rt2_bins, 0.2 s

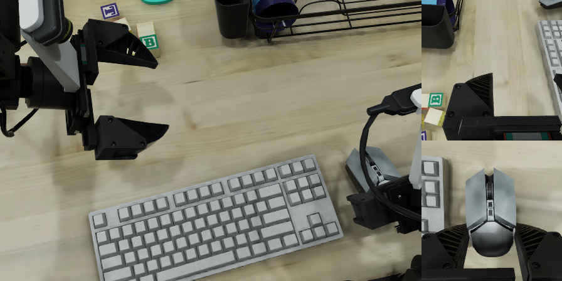R 151 -246 49, 36 8 -93, 14 -99 -3, 60. L 321 56 160, -1 -87 -50, -100 0 1, 93. Camera 61 32 660, 34 -7 -94, -20 -98 0

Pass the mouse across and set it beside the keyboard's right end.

0 127 128 115 128 127 124 201 128 128 128 128 128 128 1
